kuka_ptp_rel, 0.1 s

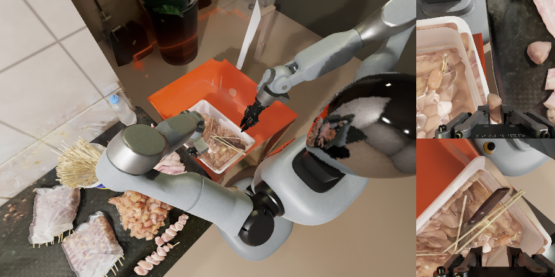R joints -106 -45 66 134 -54 36 -3, 287 -71 171, 3 41 -91, -80 56 23, 30. L joints 117 63 -57 -118 0 -25 39, 332 162 71, -9 1 -100, 8 100 0, 14. Camera 54 314 1003, 32 -25 -92, -61 -79 0

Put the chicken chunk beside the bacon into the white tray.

R: GRIP(30.1)
L: PTP_REL {A1 1.06, A2 1.87, A3 -1.20, A4 2.06, A5 -1.71, A6 -0.50, A7 0.40}
L: GRIP(9.5)
